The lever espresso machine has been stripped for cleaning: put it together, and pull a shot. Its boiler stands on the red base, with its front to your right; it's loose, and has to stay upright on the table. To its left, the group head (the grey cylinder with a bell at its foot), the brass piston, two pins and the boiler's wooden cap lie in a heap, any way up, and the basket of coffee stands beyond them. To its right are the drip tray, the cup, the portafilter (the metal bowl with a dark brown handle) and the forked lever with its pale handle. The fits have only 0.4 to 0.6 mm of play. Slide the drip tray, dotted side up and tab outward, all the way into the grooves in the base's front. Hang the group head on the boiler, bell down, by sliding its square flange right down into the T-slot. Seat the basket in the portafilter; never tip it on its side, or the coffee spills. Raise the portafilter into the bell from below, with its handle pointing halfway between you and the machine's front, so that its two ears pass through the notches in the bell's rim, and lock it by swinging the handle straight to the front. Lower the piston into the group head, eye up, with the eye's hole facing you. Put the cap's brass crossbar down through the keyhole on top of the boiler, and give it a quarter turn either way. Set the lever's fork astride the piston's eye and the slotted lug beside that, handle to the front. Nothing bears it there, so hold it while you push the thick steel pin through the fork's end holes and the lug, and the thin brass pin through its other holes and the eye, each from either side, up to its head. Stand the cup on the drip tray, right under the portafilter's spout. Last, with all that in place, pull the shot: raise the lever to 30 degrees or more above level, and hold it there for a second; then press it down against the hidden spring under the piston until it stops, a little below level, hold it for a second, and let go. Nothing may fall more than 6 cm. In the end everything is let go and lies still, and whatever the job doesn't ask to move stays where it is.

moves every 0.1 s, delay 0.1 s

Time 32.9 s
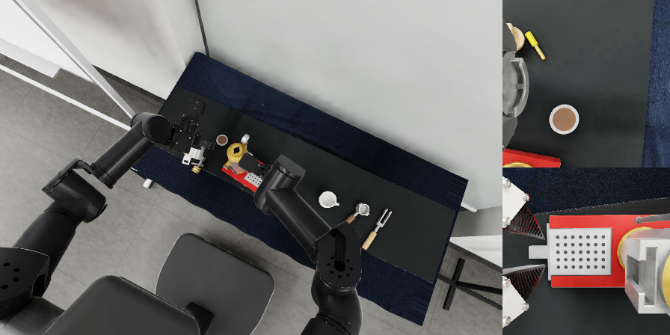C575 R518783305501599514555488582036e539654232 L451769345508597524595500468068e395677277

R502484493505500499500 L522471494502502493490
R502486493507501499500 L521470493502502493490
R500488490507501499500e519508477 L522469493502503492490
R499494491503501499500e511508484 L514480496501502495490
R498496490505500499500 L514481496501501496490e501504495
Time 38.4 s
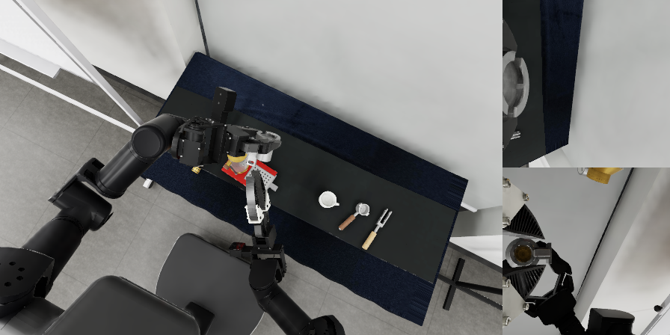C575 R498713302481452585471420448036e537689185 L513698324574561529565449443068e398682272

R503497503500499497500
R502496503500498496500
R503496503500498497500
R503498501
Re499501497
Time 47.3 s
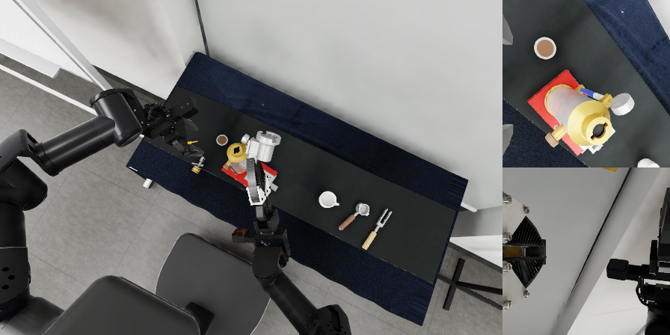C575 R497706313477451584469422446012e539686191 L455746336549587502527487405082e369660282

L482519506501505505500
L483519506501505504500
L481522509503508505500
L474529509503508507500
L484518506502505505500
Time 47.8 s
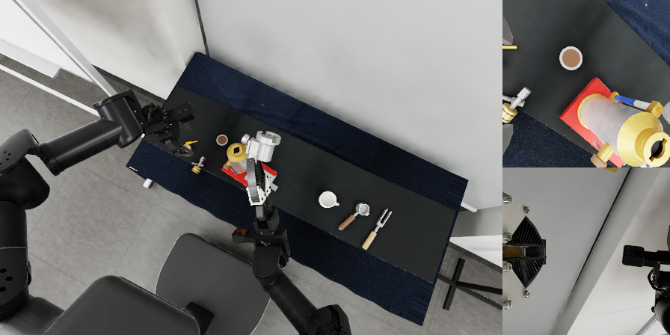C575 R497706313477451584469422446012e539686191 L446756339542591499516492402082e371661283

L484518506502505504500
L482521508502507505500
L477525508502507506500
L484517507502505504500
L487513506501504503500
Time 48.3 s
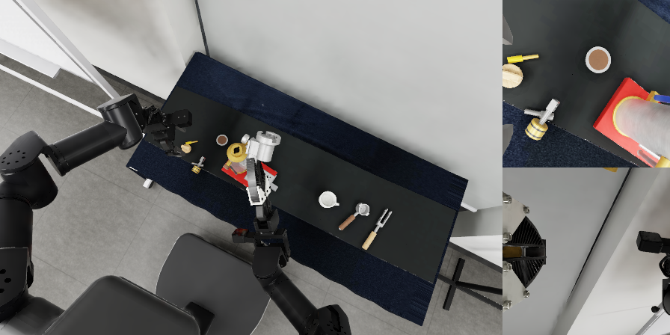C575 R497706313477451584469422446012e539686191 L436768342532595498504496400082e375663283

L489511505501503503500
L490510505501503503500
L492508504501503502500
L494507503
L494506503501501501500
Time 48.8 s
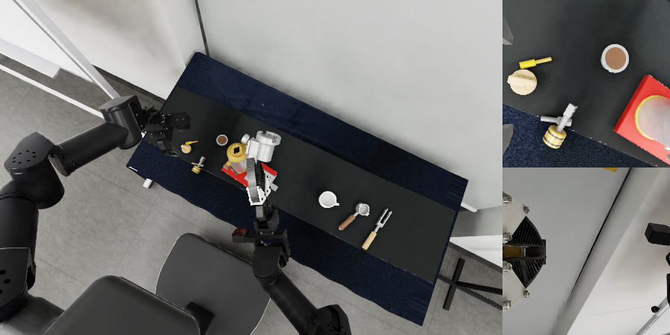C575 R497706313477451584469422446012e539686191 L431773344529596498498498400082e379664284

L494505502501502502500
L495506501
L495506502500502501500
L496504503
L497501502
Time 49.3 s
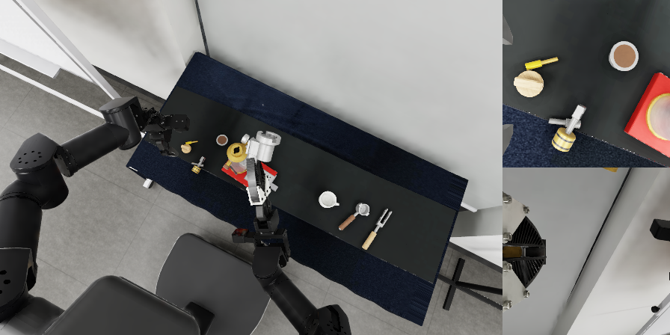C575 R497706313477451584469422446012e539686191 L429776345527596497495498400082e380665284

hold
hold
L499499502
L499499502
L500497501501501502460
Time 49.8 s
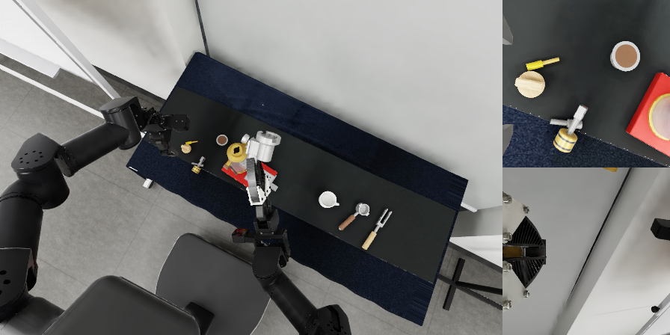C575 R497706313477451584469422446012e539686191 L429776345526596497495498400082e381665284

L500495500501502504460
L503491500502504506460
L504488500502505508460
L507488499503507511476
L508489499503508514487
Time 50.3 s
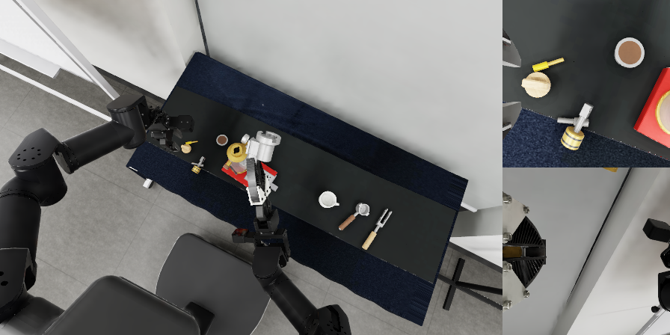C575 R497706313477451584469422446012e539686191 L428773345515599499490500400035e382663286

L510497497503509515495
L509503499504509514500
L504505499502505509500
L501505500501503506500
L498505502501502506500
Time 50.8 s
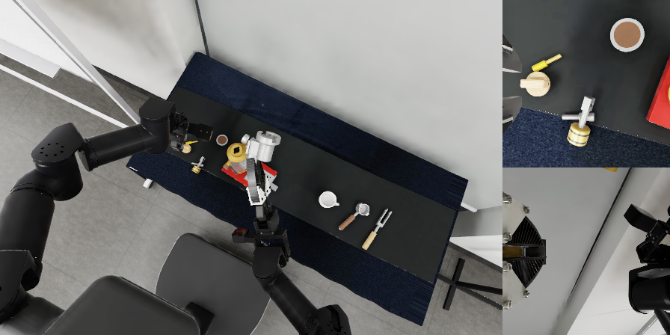C575 R497706313477451584469422446012e539686191 L432773344494600502478501403027e391662288

L502507499501503506500
L502505500501502504500
L500504500501502503500
L500504501501502504500
L501503500
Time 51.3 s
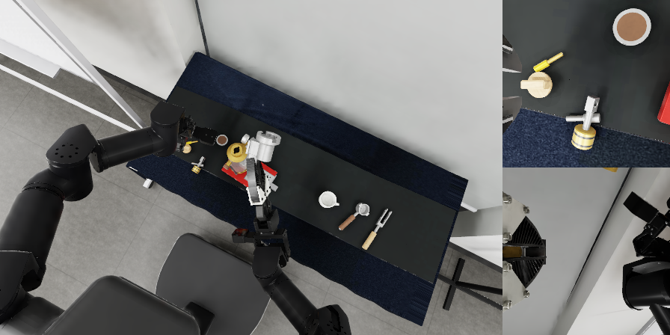C575 R497706313477451584469422446012e539686191 L432775344486599504474500403027e397664288

L502501500
hold
hold
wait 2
L500506501
L499513501500499499500
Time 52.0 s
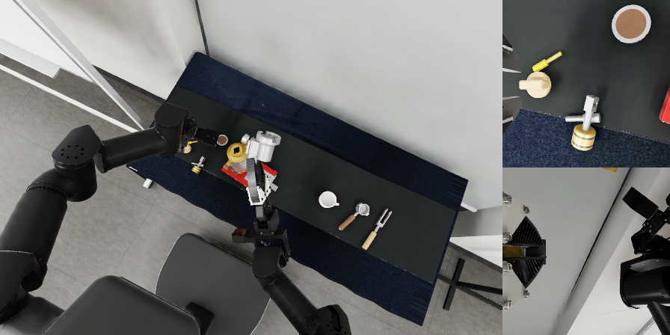C575 R497706313477451584469422446012e539686191 L432776345484599504473500404027e400664288

L497516499
L496515498
L498513498
L498511498
L498510499
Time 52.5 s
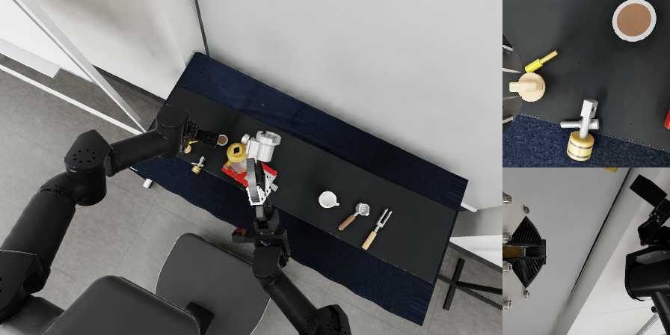C575 R497706313477451584469422446012e539686191 L431782345485599505473501404027e404667286

L499508499
L499507499
L498508498
L498507498
L499505498
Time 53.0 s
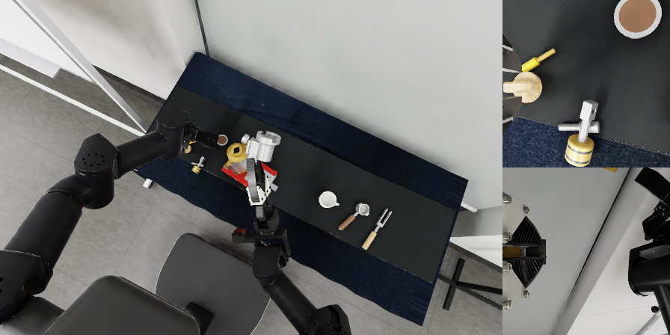C575 R497706313477451584469422446012e539686191 L431785345485599505474501404027e408669284

L500502499
L501501498
L501501498
hold
hold
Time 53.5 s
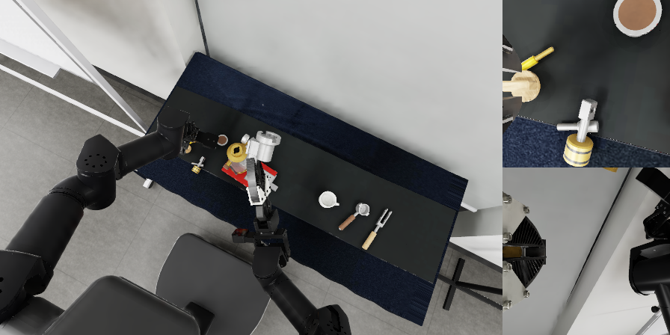C575 R497706313477451584469422446012e539686191 L431786345485599504474500404027e409669284

hold
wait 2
L500500500500500500473
L500500500500500500473
L500500500500500500480
L500500500500500500489
